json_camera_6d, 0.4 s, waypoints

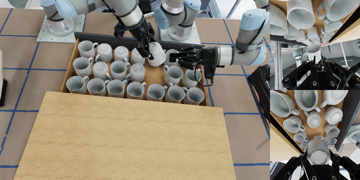R 79 -164 756, 48 52 70, 26 -85 46, 74. L 157 -136 737, -96 -2 29, -21 75 -63, 26. Camera 795, 7 -49 -87
{"right": {"position": [0.079, -0.164, 0.756], "rotation": [-0.837, 0.042, 0.545, 0.256, -0.852, 0.458], "gripper": 0.074}, "left": {"position": [0.157, -0.136, 0.737], "rotation": [0.206, 0.667, 0.716, -0.209, 0.745, -0.633], "gripper": 0.026}}

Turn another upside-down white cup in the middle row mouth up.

{"right": {"position": [0.074, -0.173, 0.744], "rotation": [-0.669, 0.100, 0.737, 0.302, -0.869, 0.392], "gripper": 0.034}, "left": {"position": [0.150, -0.134, 0.728], "rotation": [0.025, 0.605, 0.795, -0.187, 0.785, -0.591], "gripper": 0.026}}
